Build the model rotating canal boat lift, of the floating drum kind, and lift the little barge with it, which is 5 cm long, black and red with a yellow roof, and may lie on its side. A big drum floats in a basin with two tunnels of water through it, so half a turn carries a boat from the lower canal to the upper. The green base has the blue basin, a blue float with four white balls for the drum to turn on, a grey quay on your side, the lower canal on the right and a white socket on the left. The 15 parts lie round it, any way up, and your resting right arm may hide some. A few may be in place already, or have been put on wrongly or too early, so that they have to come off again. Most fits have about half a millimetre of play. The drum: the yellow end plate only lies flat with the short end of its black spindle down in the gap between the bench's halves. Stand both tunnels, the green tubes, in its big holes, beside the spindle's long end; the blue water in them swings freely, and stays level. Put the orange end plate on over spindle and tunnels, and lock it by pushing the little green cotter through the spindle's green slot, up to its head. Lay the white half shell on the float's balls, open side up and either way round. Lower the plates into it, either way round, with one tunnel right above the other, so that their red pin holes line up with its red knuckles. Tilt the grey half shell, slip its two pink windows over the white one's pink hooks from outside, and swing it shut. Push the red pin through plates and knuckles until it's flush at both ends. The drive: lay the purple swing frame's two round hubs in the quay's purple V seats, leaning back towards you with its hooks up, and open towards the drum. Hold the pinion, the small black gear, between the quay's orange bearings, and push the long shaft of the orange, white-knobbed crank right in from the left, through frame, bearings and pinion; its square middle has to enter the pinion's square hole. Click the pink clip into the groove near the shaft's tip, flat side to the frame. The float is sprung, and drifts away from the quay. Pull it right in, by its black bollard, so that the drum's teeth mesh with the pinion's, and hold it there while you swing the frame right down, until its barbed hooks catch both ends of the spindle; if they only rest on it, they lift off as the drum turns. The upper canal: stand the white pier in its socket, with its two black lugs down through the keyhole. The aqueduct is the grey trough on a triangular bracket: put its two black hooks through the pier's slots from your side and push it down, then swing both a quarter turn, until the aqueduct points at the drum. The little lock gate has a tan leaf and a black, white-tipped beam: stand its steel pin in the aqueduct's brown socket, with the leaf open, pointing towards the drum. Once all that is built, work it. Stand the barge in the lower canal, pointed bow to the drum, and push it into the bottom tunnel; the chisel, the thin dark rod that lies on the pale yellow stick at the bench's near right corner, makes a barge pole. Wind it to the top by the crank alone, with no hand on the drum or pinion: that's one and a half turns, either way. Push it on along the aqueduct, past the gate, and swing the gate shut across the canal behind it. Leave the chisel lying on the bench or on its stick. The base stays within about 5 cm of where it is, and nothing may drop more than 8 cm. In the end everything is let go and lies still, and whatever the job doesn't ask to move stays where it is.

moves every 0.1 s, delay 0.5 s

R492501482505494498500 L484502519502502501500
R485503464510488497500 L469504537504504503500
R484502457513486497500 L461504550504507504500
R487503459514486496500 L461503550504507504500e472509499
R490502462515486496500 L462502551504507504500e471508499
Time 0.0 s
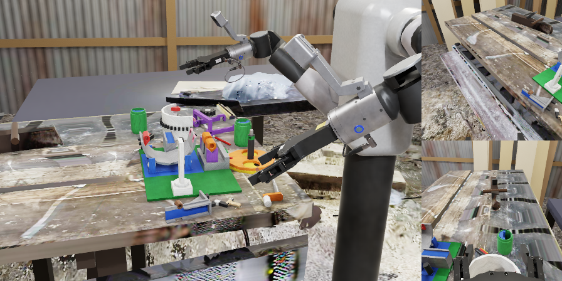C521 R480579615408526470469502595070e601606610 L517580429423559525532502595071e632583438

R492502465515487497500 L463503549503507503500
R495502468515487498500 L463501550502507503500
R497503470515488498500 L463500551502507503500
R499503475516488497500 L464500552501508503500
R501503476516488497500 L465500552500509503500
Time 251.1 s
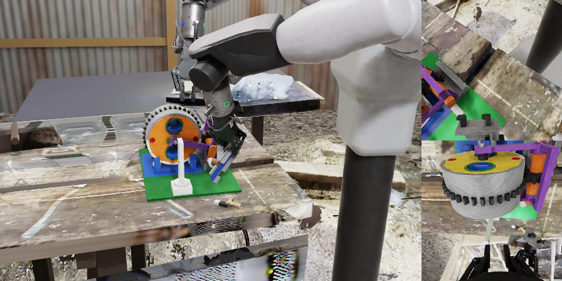C521 R485580530493595469598513516019e540500611 L512604508518587547583513445013e562518432

L505491508504488489490
L504491508504487487490
L503492508504487487490
L502493506504487487490
L501494505504486487490
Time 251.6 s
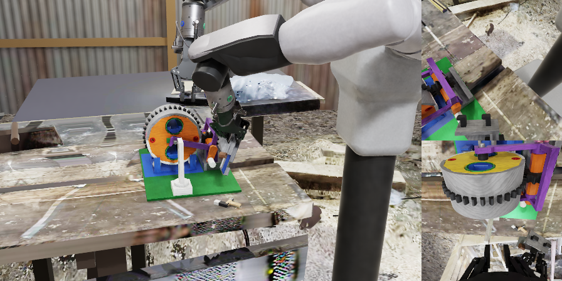C521 R485580530493595469598513516019e540500611 L514599513522580556592502461013e563519431

L500495504504486486490
L500496504504487486490
L498497503504487487490
L498498502504487487490
L497498501504487486490
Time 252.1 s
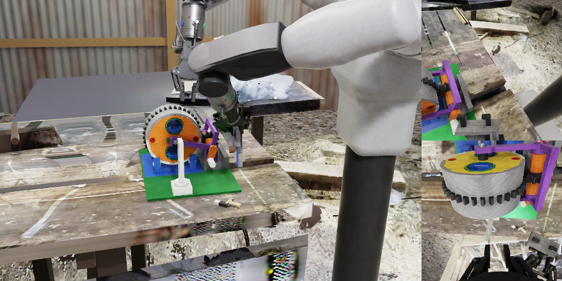C521 R485580530493595469598513516019e540500611 L516595517525570567597482483013e564520430

L497499501504487485490
L496500500504487486490
L496500500505488486490
L495501499505488486490
L494502498505488486490
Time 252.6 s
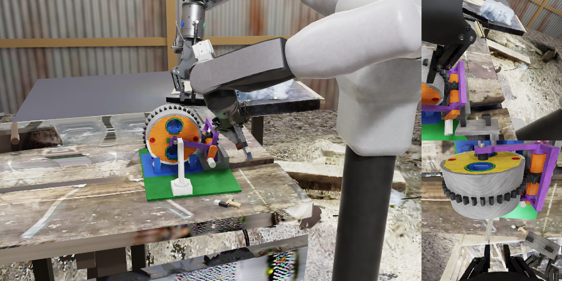C521 R485580530493595469598513516019e540500611 L516593519524559578591459504013e565523428

L494502497506488485490
L494502497506488485490
L493503496506488485490e506515495
L493503495507489486490e506516495
L492503495508489486490
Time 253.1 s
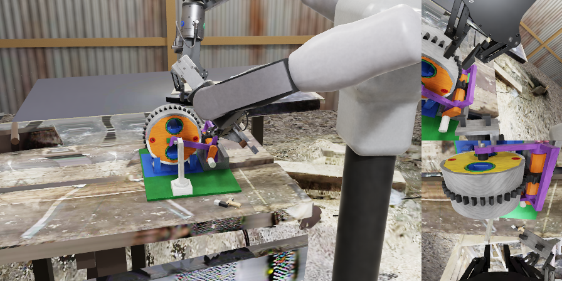C521 R485580530493595469598513516019e540500611 L513592519519546587575436518013e566527426

L491504494508489486490
L491504493508489486490
L490505492508489486490
L490505491508490486490
L490506491509490486490
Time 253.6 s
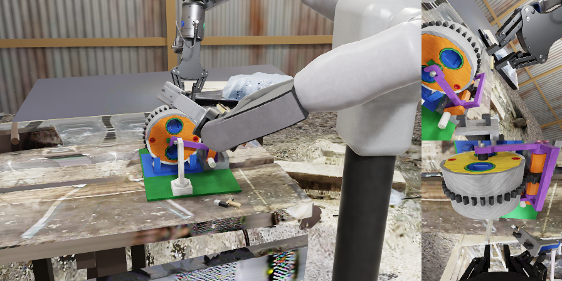C521 R485580530493595469598513516019e540500611 L510593518511533594554418522013e568532425

L494504494506494491490
L496504495505495493490
L493501494506494493490e503511499
L493503493506494492490
L494502495504496495490
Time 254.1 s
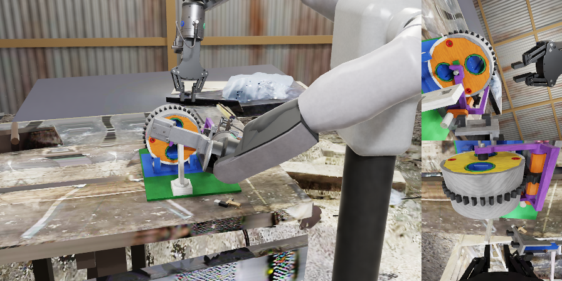C521 R485580530493595469598513516019e540500611 L504594515497515599525404515013e569538424

L495502496504497496490
L494500496505497495490
L495501496505497495490
L495501496504497495490e504509499
L496501497504497496490e505510499
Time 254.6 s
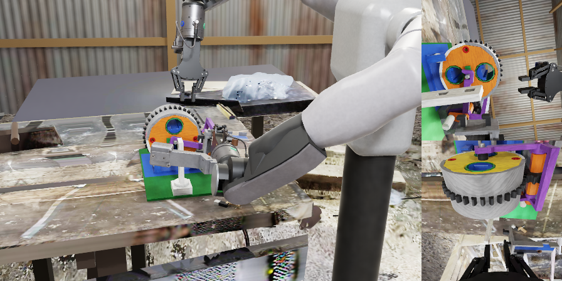C521 R485580530493595469598513516019e540500611 L501596512488507599511401508013e570542424

L496500496504497497490
L496501497502498498490
L495500498
L495500500
L495500501
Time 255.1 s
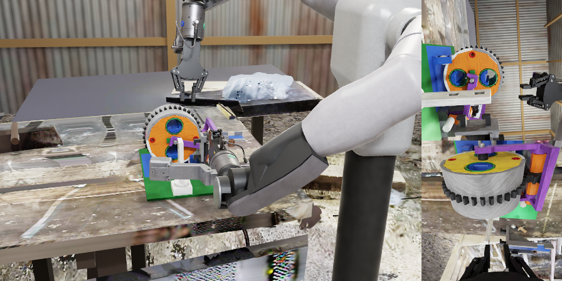C521 R485580530493595469598513516019e540500611 L499596510483501599502400501013e570545424

L496500500
L496499500e501508501
L495500500e502509501
L494500499
L495501499
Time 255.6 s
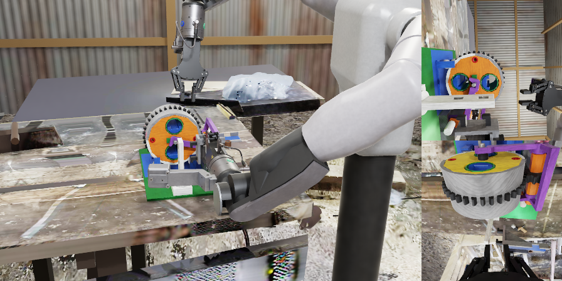C521 R485580530493595469598513516019e540500611 L497597508481499598500400499013e570547425

L496500500
L497499500
hold
L500498501
L500498501
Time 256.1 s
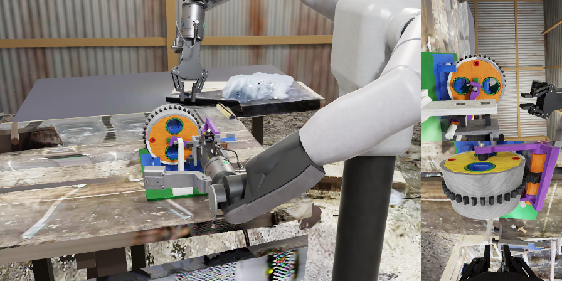C521 R485580530493595469598513516019e540500611 L494598508481499598500400499013e570549425

L500498501
L500498501
L500498501
L500498501
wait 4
L497500500
L495500500
L494500499
L495500499
L495500498
L494500498501500499490e500507502
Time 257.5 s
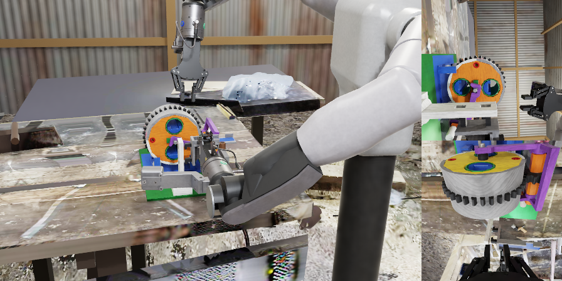C521 R485580530493595469598513516019e540500611 L494598508481498598500400498013e569549426

L495500498e501507501
L494500498
L493500497500499499490
L492499497
L492499496
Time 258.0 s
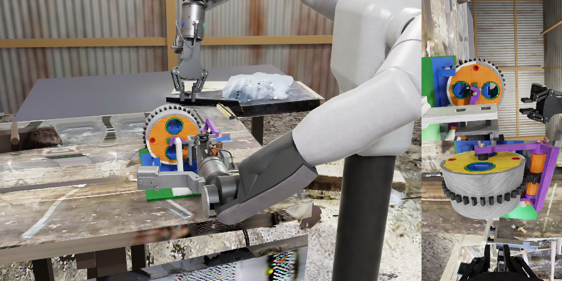C521 R485580530493595469598513516019e540500611 L492598508482498598499400498013e568550427

L492499496499498500490
L491499496
L490499495
L491499496
L494499496
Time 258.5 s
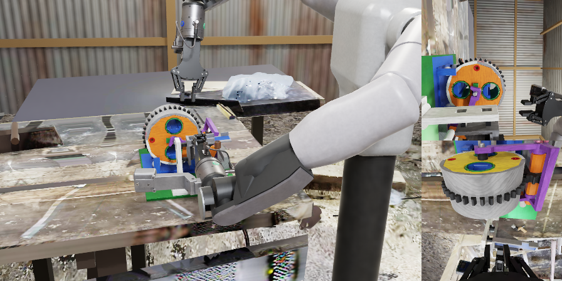C521 R485580530493595469598513516019e540500611 L491598508483497598496400497013e567552428

L495500496
L496500496
L496500496
L496500496
L496499496
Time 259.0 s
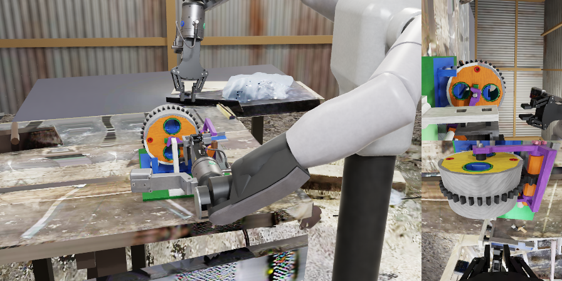C521 R485580530493595469598513516019e540500611 L489598508482498598496400497013e566552429

L496500496
L496500497
L496500497
L496499497
L496499497
L496500497
L496500497
L498500497
L500500497500500502490
L502500497
L501500498
L503500498499500502490
L504501499
L505501499500501502490
L505501500
L502501500
hold
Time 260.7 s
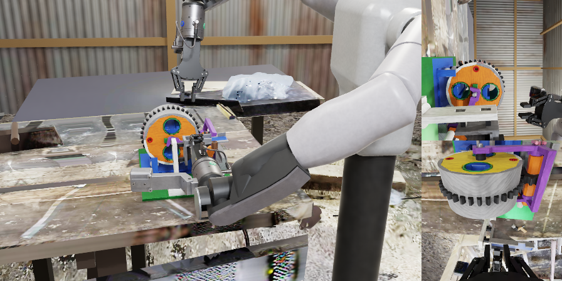C521 R485580530493595469598513516019e540500611 L489598507482498598498400497013e566552429

hold
L501501500
L501501500
hold
hold
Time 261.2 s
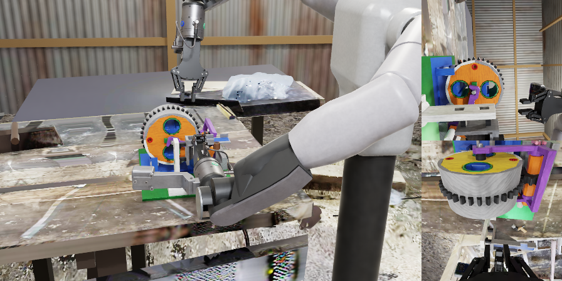C521 R485580530493595469598513516019e540500611 L490598507483497599501400498013e567552428

L499501499
L496501499
L495501500
L496500501
L496500500500501499490
L495499500
L496499500500500499490
L496499500
L495499500500500498490
L495499500
L496499500
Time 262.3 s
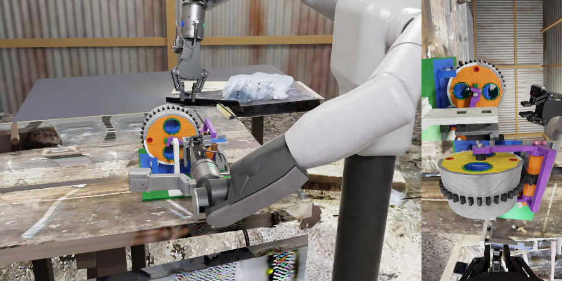C521 R485580530493595469598513516019e540500611 L489598507483498599499400498013e565553429

L496499500
L495499500
L495499500500501499490
L496499500
L498499500e501504501
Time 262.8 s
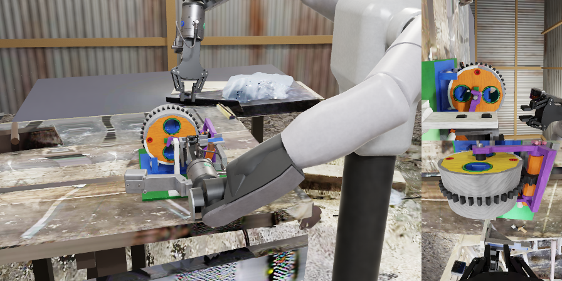C521 R485580530493595469598513516019e540500611 L487598506483498599497400497013e564553430

Le502504499
hold
hold
hold
L500501501
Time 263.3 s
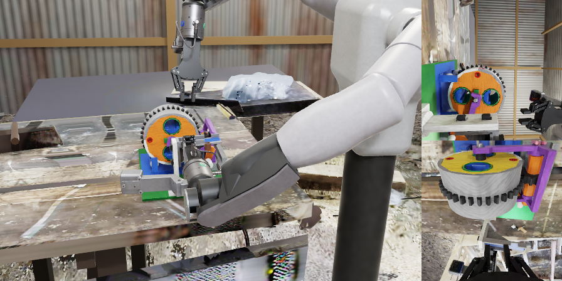C521 R485580530493595469598513516019e540500611 L485598506484498599496400498013e562553432

L500503501499500501490
L500504501
L500505501
L500504501
L500503501
hold
L501502501
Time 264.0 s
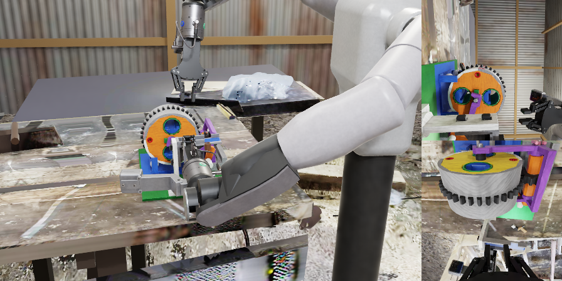C521 R485580530493595469598513516019e540500611 L485598506484499599497400498013e563554432

L502503501500500502490
L502503501
L503504500500500502490
L503505500
L502505500
L502504501
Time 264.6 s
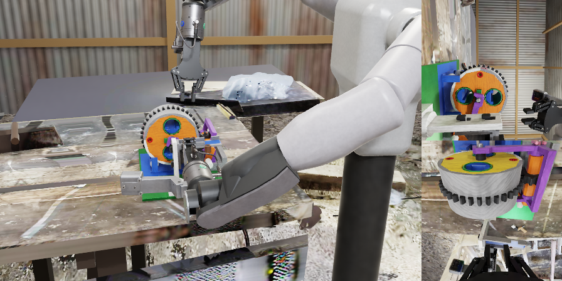C521 R485580530493595469598513516019e540500611 L485599506484499599497400498013e563555432

L502504501
L502504501
L501504501
L501504501
L501504500
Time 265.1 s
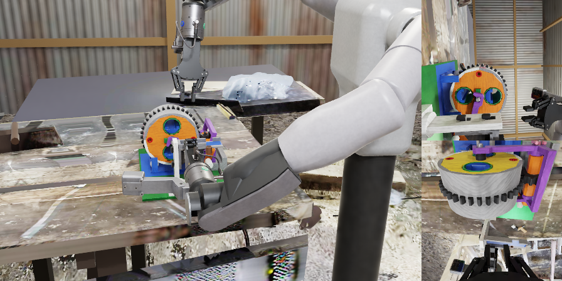C521 R485580530493595469598513516019e540500611 L486600506484497599500400497013e564555432

L501504500
L501504500
L501504501
L501504501
L501503500
L501503500
L501502501
L502501501499499500490
L502501502499496500490
L502500502500495500490
L502500502500492499490
L501500503500490499490
L502501503500489500490
L502501503500489500490e523505489
L502501502500494500490e516506493
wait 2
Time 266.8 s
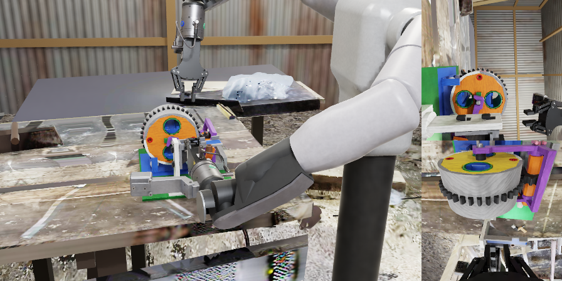C521 R485580530493595469598513516018e540500611 L486600507474498596500400498013e568554428

hold
hold
L500500501500495500490
L500500502500490500490
L501500503500488500490
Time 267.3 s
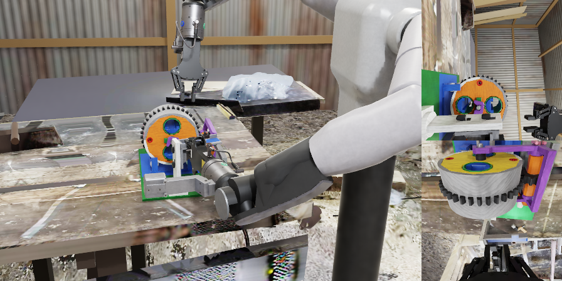C521 R485580530493595469598513516018e540500611 L486600508463498593500400498013e575555424

L500500503500488500490
L500500503500488499490e518509495
L500500503500489499490e519511497
L500500502501488500490
L500500502501488500490
L500500502501489499490
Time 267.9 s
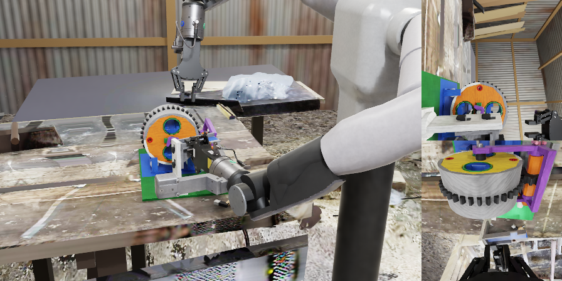C521 R485580530493595469598513516018e540500611 L486600509451498587501400498013e579555422

L499501502501489499490
L499501502501488499490
L499500503501488499490
L499501503501488499490
L499501503500488499490
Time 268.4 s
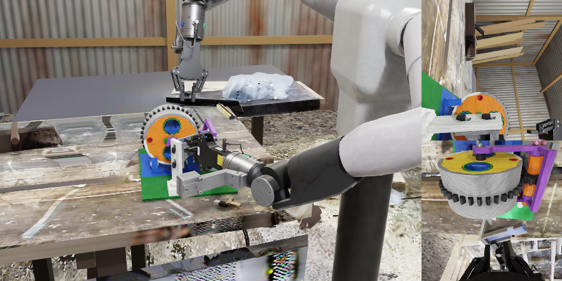C521 R485580530493595469598513516018e540500611 L485600510434498575501400498013e587559421

L499501503500489499490
L498500503501489500490e510524511
L498501503501488500490e513530514
L498501501502487499490
L498501502501488499490
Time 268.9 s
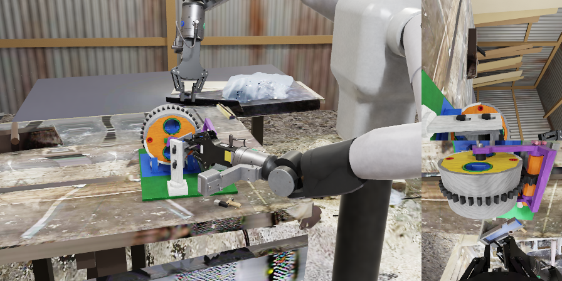C521 R485580530493595469598513516018e540500611 L485600511419498559501400498013e591566422

L498501502501489499490
L498501502501489499490e509528521
L497501502501488499490e510531525
L497501501502487499490
L497501502501488499490
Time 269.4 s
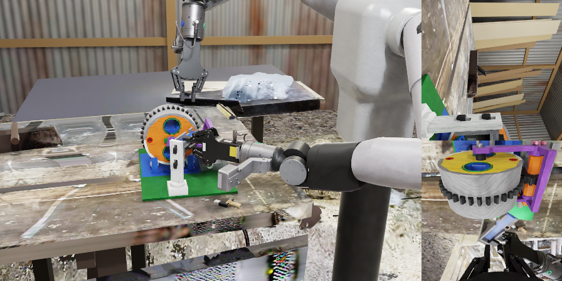C521 R485580530493595469598513516018e540500611 L484600512410498543502400498013e594575427

L497501502501489499490
L496501502501489499490e498520526
L496501501501488500490e499521529
L497502501502488499490
L496502502501488499490
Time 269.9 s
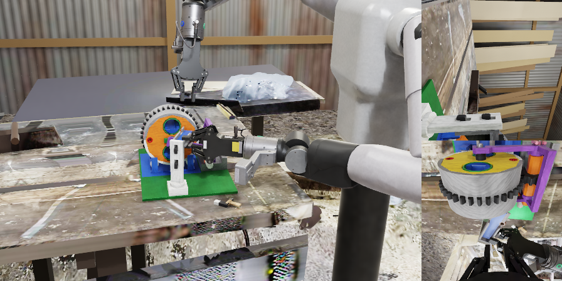C521 R485580530493595469598513516018e540500611 L483599513402498521502400499013e595587438

L496502501500488499490e497517532
L496502501500488499490e501517535
L496502500502488499490
L497502501501493499490
L498502501
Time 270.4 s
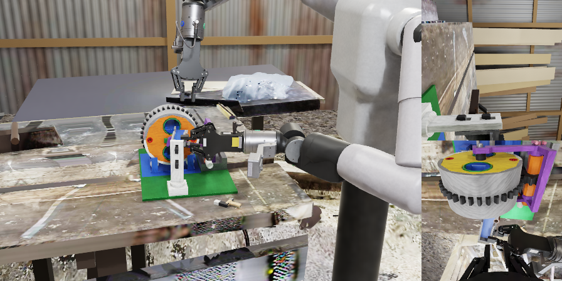C521 R485580530493595469598513516018e540500611 L482599513400498500502400498013e593596450

L499502500e503502503
Le504502503
L499502500
hold
hold
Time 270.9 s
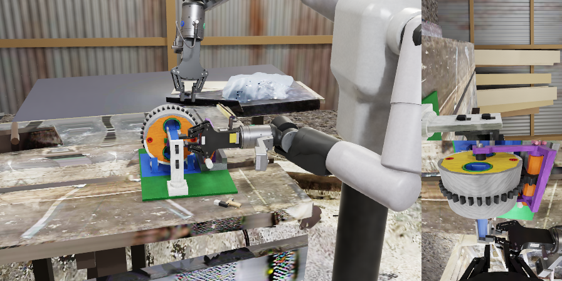C521 R485580530493595469598513516018e540500611 L480599513401499484502400499013e591601462

hold
hold
hold
hold
L500501500501500500514
L500501500501500500507
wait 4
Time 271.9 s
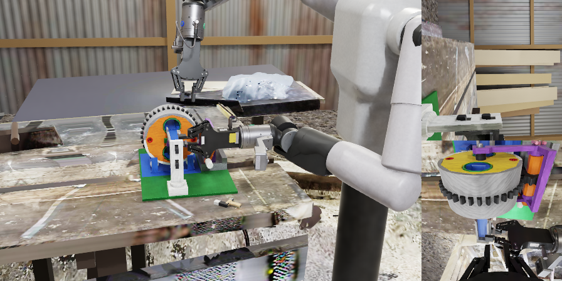C521 R485580530493595469598513516018e540500611 L480599514401499484501400498013e592602463

R520497506498502493527 L511499501
R539494512497503486527 L522499503
R547489517497504483518 L528500506e528506505
R548487518497504483500 L529501506e533507508
R538490513497503487500 L521503503496506501504
R527494509497503490500 L512501501490512503500
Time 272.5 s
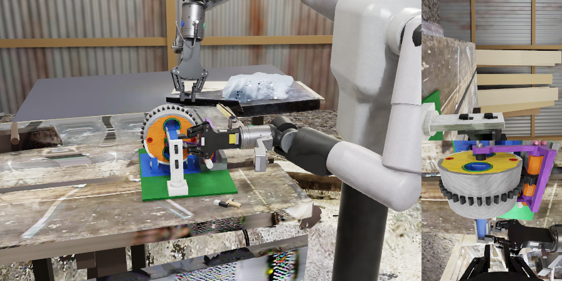C521 R487580531494595468598511515023e540500612 L481600514401499484501400498020e593602463

R522497506498502491500 L508500496486514504500e523489471
R520498506498502492500 L508499497486514504500e524488473
R518502503498502492500 L508502492486512503500
R516507500499502491500 L507500492484512504500
R513508499499502491500 L506499493483511503500
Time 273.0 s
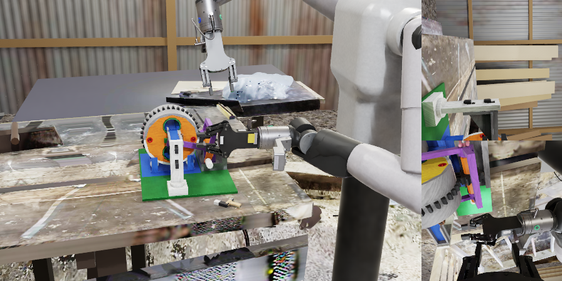C521 R508576537517591463598485509044e544500623 L492600516401497490503400502021e604603461

R510508499499501493500 L505499493483511502500
R506505500499501495500e499500498 L505499492483511502500e502476471
R504503500499501497500e500498498 L505499491482510501500e503474473
L504500490482509500500
L504500490482509499500
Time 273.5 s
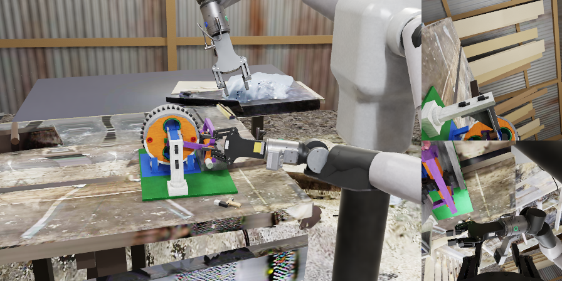C521 R517576538529587460595471507044e545502626 L495601515402492516512404526023e610595445

L503499489482509498500
L503498490482508497500
L502498490482508496500
L502498491482508496500
L501498490483507495500
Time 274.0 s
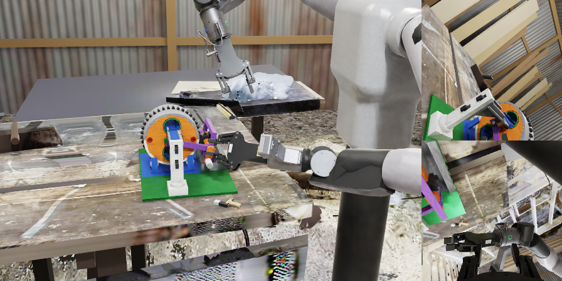C521 R519578538534584458594465506044e544503626 L498603511406500535519416551023e610582431

L502498491483507494500
L501497491483507493500
Re501495496 L500497491483507493500
Re501494496 L500497492484507493500
L500497492485507492500
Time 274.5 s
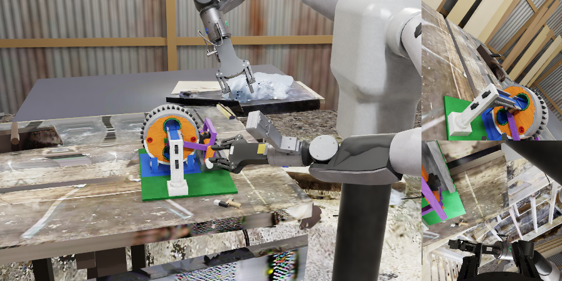C521 R519578538534584458594465506044e544502626 L500605506413522545521434572023e608567421

L499497493485507491500
L498497493485507491500e491506502
L497496494486507491500e487512505
L496497494487507491500
L496496495487507491500
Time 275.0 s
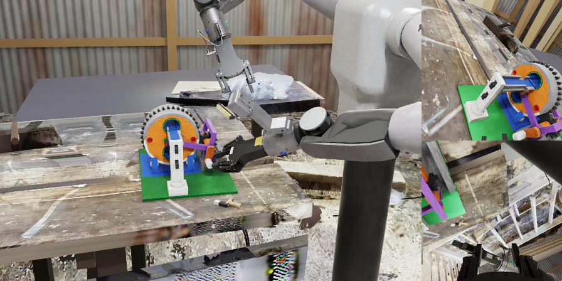C521 R519578538534584458594465506044e545501625 L502608502425549545522454586023e605557417

L496497496487507490505
L496498497488508490505
L495498498488508490500
L495499497488508489500
L496499499488509489500
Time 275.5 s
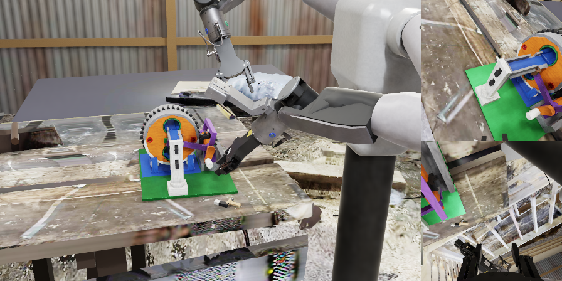C521 R519578538534584458594465506044e545501625 L503610498444574537526473593023e598559418

L495499498488508489500e459479510
L496500498488508488500e459470509
L495500495487509488500
L494500496488509488500
L494498494489507491500
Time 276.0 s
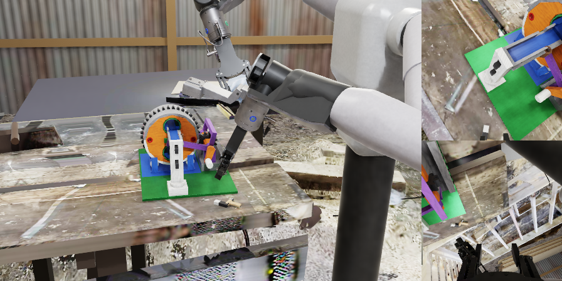C521 R519578538534584458594465506044e545501625 L504612496467591524535488593027e582563424

Re501496497 L493497491490506494500e474440518
Re501496497 L494497492492505496500
L496499495495503496500
L498499499497502497500
L498499499497502498500
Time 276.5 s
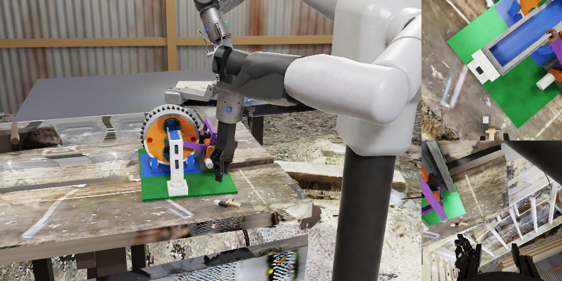C521 R519578538534584458594465506044e545501625 L505615496493599511547494588027e563545430

hold
Le500492502
Le501494500
L499498499
L499499499
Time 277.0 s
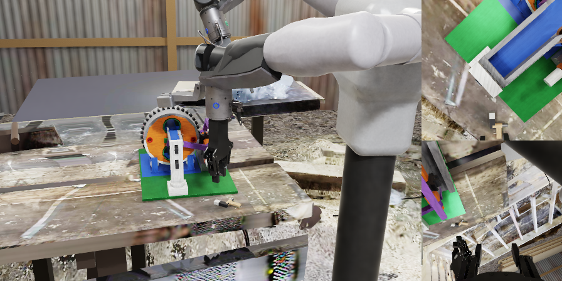C521 R519578538534584458594465506045e545500625 L504615494502600501553498585027e555529436

hold
hold
L499505500
L500511500
L501515501
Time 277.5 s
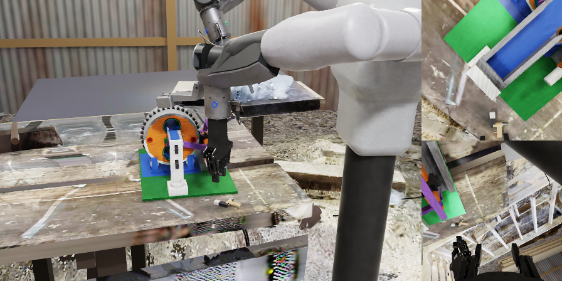C521 R519578538534584458594465506045e545500625 L504615494503600500553499585027e554526438

L501514501e498495503
L500513501e497490504
L499510498
L499509498
L500509500
L501509501e497489505
L500508501e497485507
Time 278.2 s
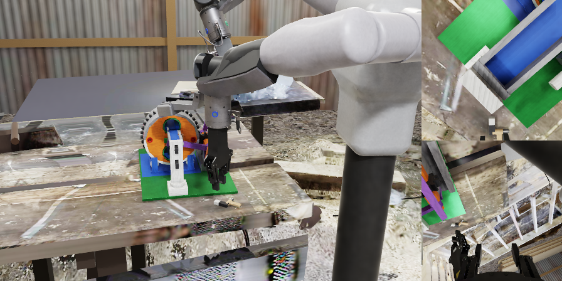C521 R519578538534584458594465506045e545500625 L504620495502600501553498585027e553528438

L498503497
L498503498
L499504500
L500505500e498490505
L501506500e497488507
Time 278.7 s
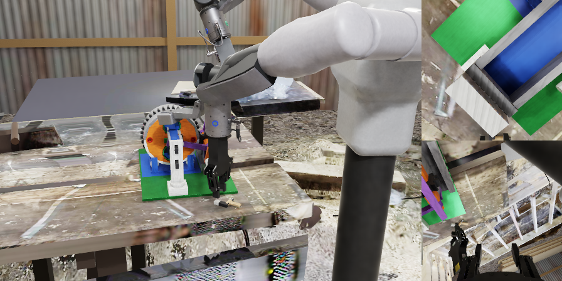C521 R519578538534584458594465506045e545500625 L504625495503600501553498585027e551526440

L498504498
L498503499
L499504500
L500505500
L501506500e499497503
